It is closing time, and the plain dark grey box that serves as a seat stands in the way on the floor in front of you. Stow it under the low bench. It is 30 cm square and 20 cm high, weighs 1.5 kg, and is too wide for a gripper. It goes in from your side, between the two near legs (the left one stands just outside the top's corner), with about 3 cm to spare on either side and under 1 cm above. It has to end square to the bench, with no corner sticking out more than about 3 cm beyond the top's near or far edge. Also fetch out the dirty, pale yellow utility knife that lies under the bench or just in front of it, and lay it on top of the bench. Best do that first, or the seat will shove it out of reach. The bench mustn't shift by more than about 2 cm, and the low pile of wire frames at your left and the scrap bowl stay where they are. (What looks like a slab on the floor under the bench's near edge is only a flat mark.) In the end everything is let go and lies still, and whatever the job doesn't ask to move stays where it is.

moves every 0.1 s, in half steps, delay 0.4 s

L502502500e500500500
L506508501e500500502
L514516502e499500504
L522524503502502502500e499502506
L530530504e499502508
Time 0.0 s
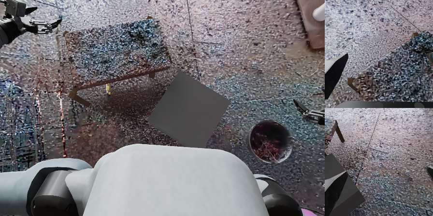C580 R623667297474558578595499533102e610637155 L408665369538556573589498455101e367628227

L536538503501502504500e501500508
L544542502e501500510
L551548499501502504500e501500510
L553550495e501500510
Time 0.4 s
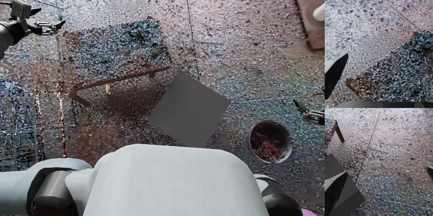C580 R623667297474558578595499533102e610637155 L410669370538556574589499455101e367628227

L560554490502500502500e501500510
L561556486e501500510
L566558479502500500500e500498512
L564556477e500498512
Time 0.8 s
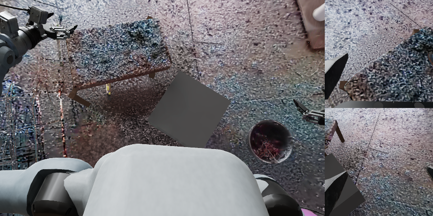C580 R623667297474558578595499533102e610637155 L418678371536556574589503455101e367628229

L565558469500498500500e500498514
L562556464500496498500e500496514
L561556454499496496500e500494512
L552558449497494495500e500494512
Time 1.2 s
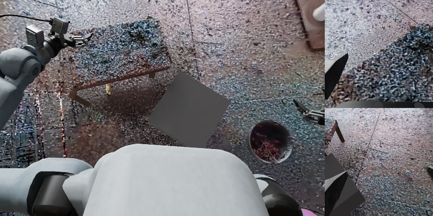C580 R623667297474558578595499533102e610637155 L431690368534555576590505456101e367628232

L546554444496492497500e500494514
L541552439494488497500e500494514
L536552432493488495500e500494512
L527548427493486495500e501492510
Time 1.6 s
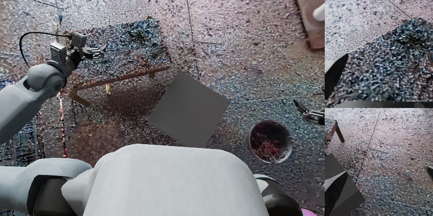C580 R623667297474558578595499533102e610637155 L440700362532554578592503460101e367627235

L515548423490484497500e501490510
L512546419488484496500e501490510
L504542418486482498500e499490508
L496540415486480498500e499492508
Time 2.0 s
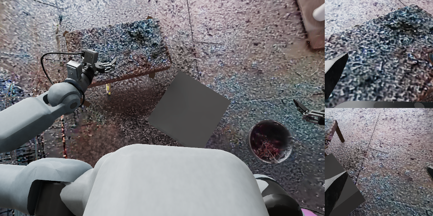C580 R623667297474558578595499533102e610637155 L446710350525555579595500470101e367626237

L492536414486480498500e499490506
L486536411484480500500e499490504
L482530415484480500500e499490504
L480526416484482502500e499490504
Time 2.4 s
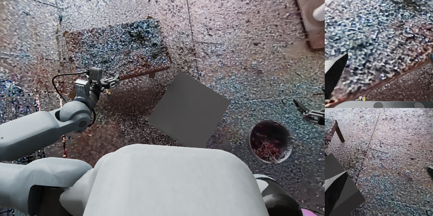C580 R623667297474558578595499533102e610637155 L446719335515561578599497483101e367625239

L477522418486482502500e500490502
L479518422486482502500e500492502
L480516428486484502500e500494502
L482512439488486502500e500494502
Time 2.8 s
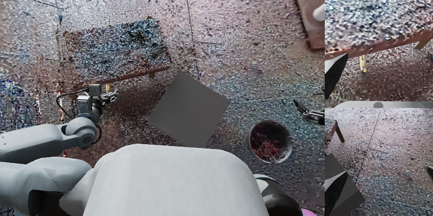C580 R623667297474558578595499533102e610637155 L442725318503569572600496499101e367623240

L484510445490488503500e500494502
L488506456492490501500e500496502
L490504468494494501500e500494500
L493502481e500496500
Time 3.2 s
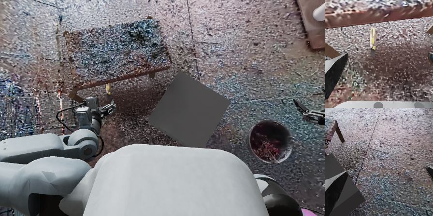C580 R623667297474558578595499533102e610637155 L437729302492577564599499513101e367622240

L497500492e500498500
hold
hold
hold
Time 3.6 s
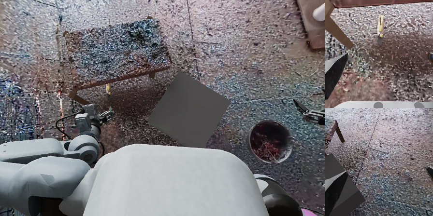C580 R623667297474558578595499533102e610637155 L435730295488579560598501518101e367621240

hold
L499514510
L495528518
L492548529504500501489
L489558537506500501489
L487562535506502503492
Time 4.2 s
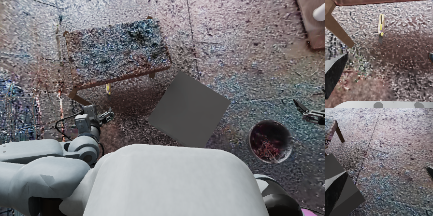C580 R623667297474558578595499533102e610637155 L435731295488579560598501518101e367621241

L485562534504502503489
L487566535504502503491
L485566536506500503493
L488544525
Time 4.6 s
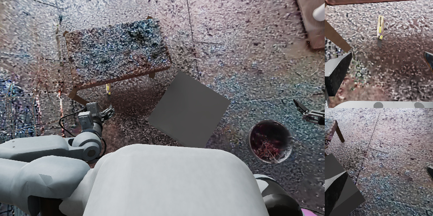C580 R623667297474558578595499533102e610637155 L434741302489577563598500517091e368629244

L489544523502500502490
L492556531504502501491
L488566539506502501493
L484544524
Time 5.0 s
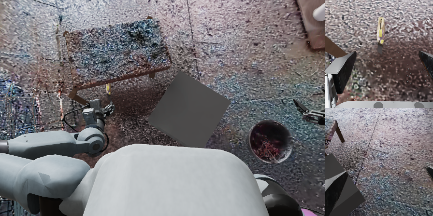C580 R623667297474558578595499533102e610637155 L432752308488575565599501517082e370637247

L487544522502500502490
L490556531504502501491
L486564538506502501494
L484544524
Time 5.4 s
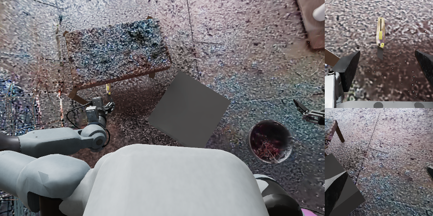C580 R623667297474558578595499533102e610637155 L431762313489573567599500516073e373644249

L487538520502500502491
L491540523502500500491
L490540525504500503494
L489534519
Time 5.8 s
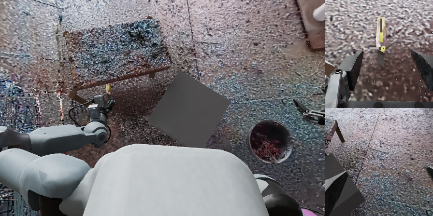C580 R623667297474558578595499533102e610637155 L430772319490571569599500514064e376651252

L494528513
L492518511
L495514509e505514491
L497514510502500500500e506514489
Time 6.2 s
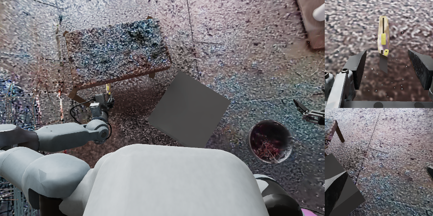C580 R623667297474558578595499533102e610637155 L428779323490570571599501514056e379656253

L497516506
L497516506
L497514508
L497510508
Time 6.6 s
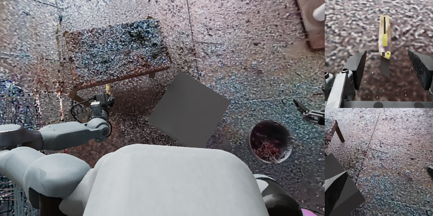C580 R623667297474558578595499533102e610637155 L428783326489570571599501514056e381659253

L497506504
hold
hold
hold
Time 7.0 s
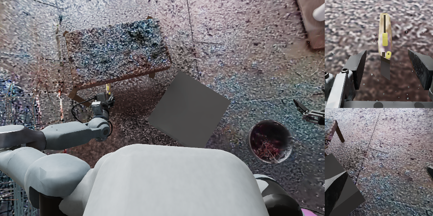C580 R623667297474558578595499533102e610637155 L427786327489569571599501514056e382661253

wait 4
L498514514502500500493
L496526526502500498493
L492538541502500500491
L486544553502500502495
L489538549500500502495
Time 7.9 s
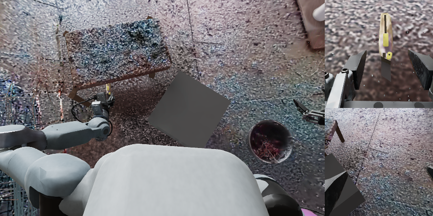C580 R623667297474558578595499533102e610637155 L427787328490569572599501514054e384663254

L486530538
L488518527502500500495
L494512517
L493506509500500502489
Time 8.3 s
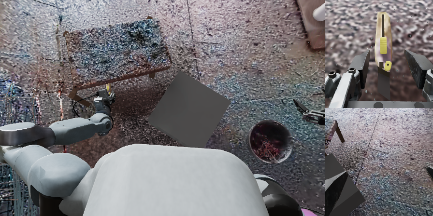C580 R623667297474558578595499533102e610637155 L427795335491569572599500513046e388668255

L497502504500500502491
L500500500500500500494
hold
hold
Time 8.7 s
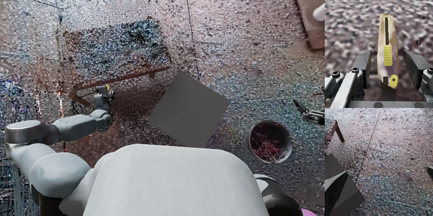C580 R623667297474558578595499533102e610637155 L426798340490568572599500513039e391670257

hold
hold
L500500498500500500467
L500500498500500500467
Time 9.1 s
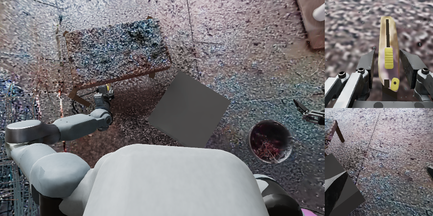C580 R623667297474558578595499533102e610637155 L425798340490568572599501513034e391671257

L500500500500500500475
L500500500500500500475
L500500500500500500475
L503484476
L507470452
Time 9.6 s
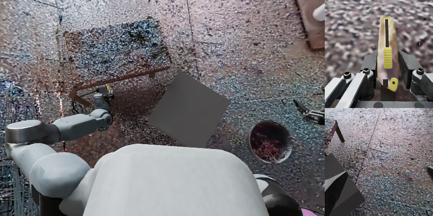C580 R623667297474558578595499533102e610637155 L426798340490568572599500513026e390669257

L513454423
L519442408
L519464440
L515490480
L504496503e499504492
L499498504e499504492
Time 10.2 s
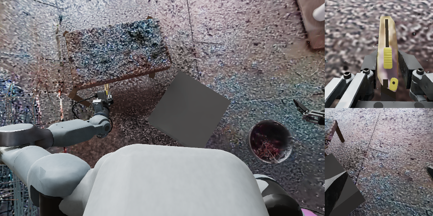C580 R623667297474558578595499533102e610637155 L426790327489568573599501514026e386666254

hold
hold
hold
L504480484
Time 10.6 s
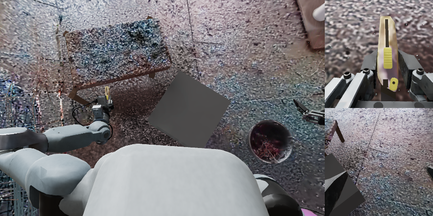C580 R623667297474558578595499533102e610637155 L428788324490569572599500513026e383663251

L509462467
L515442439
L521428422
L525418421
L526412429496502497490
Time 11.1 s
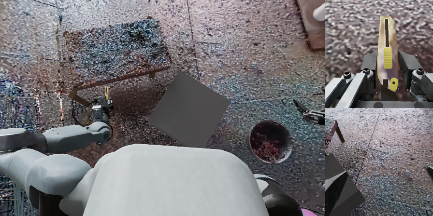C580 R623667297474558578595499533102e610637155 L428786322490568572599501513026e382661250

L522402445494504497490
L518396456494504497490e467422475
L514390472494504497490e469412475
L513388482492506497490
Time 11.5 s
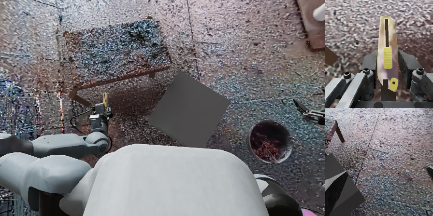C580 R623667297474558578595499533102e610637155 L430771309489568572599502513026e376652246

L509384493494506497490
L514382500494506497490
L512392530496508497490
L512400560501510496490
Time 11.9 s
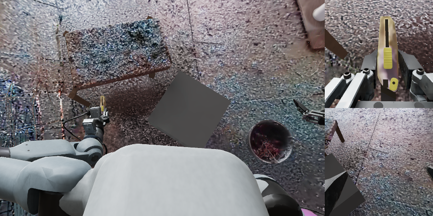C580 R623667297474558578595499533102e610637155 L432747300492573568600502510026e369633241

L505436579504508499490
L502468583506508499490
L498486583506506501490
L492490553506502503490
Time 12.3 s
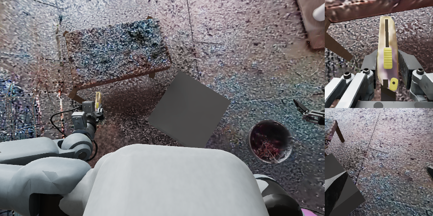C580 R623667297474558578595499533102e610637155 L433729303496576565600501505026e366616238

L499496552506502499490
L497504562504504499490
L493502580506504501490
L492498553
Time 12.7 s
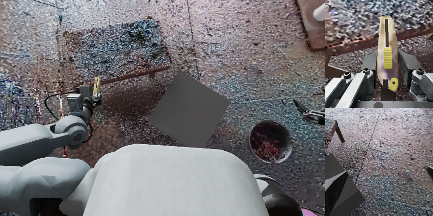C580 R623667297474558578595499533102e610637155 L433723317499574567600501501026e366613237

L495498552504502501490
L497502564504504501490
L493500580506504501490
L493500551
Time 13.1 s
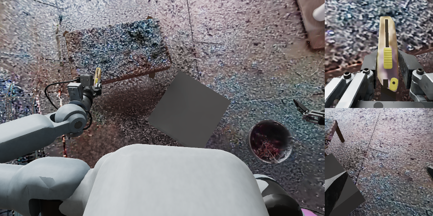C580 R623667297474558578595499533102e610637155 L433724328501572569600500498026e366618239

L493504551504502501490
L497510562504504501490
L492508570504504501490
L492502545
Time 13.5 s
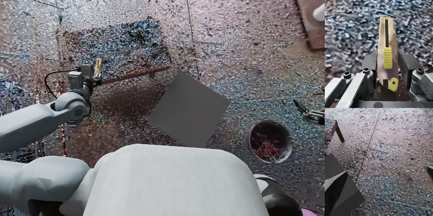C580 R623667297474558578595499533102e610637155 L432725341503571571600501496026e367624243

L492514527
L497526520502500500490
L498530516
L495526509
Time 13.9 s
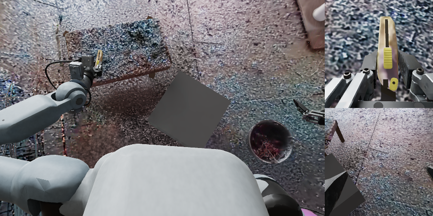C580 R623667297474558578595499533102e610637155 L432727350505570571600500493026e368629246

L497522504
L498518502
L498518498
L498518500
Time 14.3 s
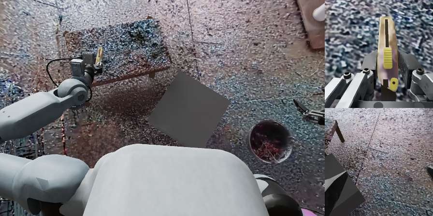C580 R623667297474558578595499533102e610637155 L432731354505569572600501493026e369632248

L500518498
L500516500
L498510500500500500520
L498504500502500500520
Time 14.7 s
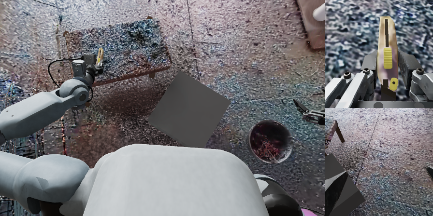C580 R623667297474558578595499533102e610637155 L432734355505569572600501493026e370634249

L500502498500500500517
L499504496498500500506
hold
hold
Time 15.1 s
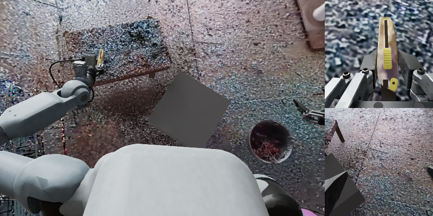C580 R623667297474558578595499533102e610637155 L432736355505568573600501493040e370636249

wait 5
R492512497500498500500 L503472496500502500510
R485524492502496498500 L503442492500504500510
R476538486502494498500e483472479 L520440475498516500515
R470544486502494498500e483466479 L535456452496528501510
R476538484 L527476455496522501506
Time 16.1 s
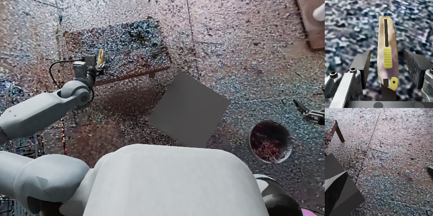C580 R623667297474557578594498533102e610636155 L431736354505569572600501493046e370635249

R472544484500494498500 L527492451494522501505
R466554483503492494500 L532502442492530501500
R472542486 L521504454494522501500
R470542486502494500500 L518506456496520501500
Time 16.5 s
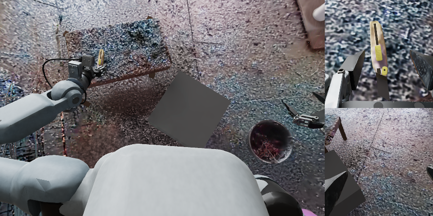C580 R618674295472556578593496536102e606633152 L435726347514571569598501479062e367625243

R464552483505492497500 L528506443494528501500
R472544484 L521506452493522503500
R470542486502494500500 L520504456493522503505
R464552483503490496500 L530504446492528501505
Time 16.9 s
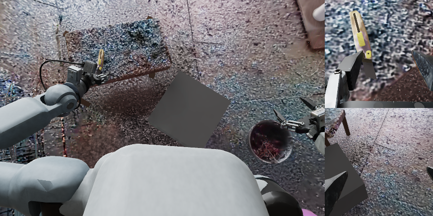C580 R612683292470555578591492541102e603633149 L440726338525574563592501462065e367619240

R472544484 L518504456494520501500
R472544486502496498500 L518506456494522501500
R468554483505492497500 L526506445492530501500
R472544486502494500500 L518504458494520501500
